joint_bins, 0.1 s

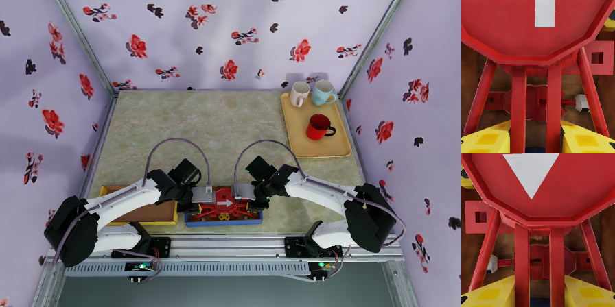R joints 47 77 43 -40 -16 -42, 145 -78 60, -2 39 -92, 100 3 -1, 29. L joints -44 70 38 -41 16 42, 141 107 57, 2 -40 -92, -100 -4 0, 29. Camera -174 2 949, 51 -1 -86, -1 -100 1

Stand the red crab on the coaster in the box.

128 129 127 130 128 128 50 128 129 127 130 128 128 51
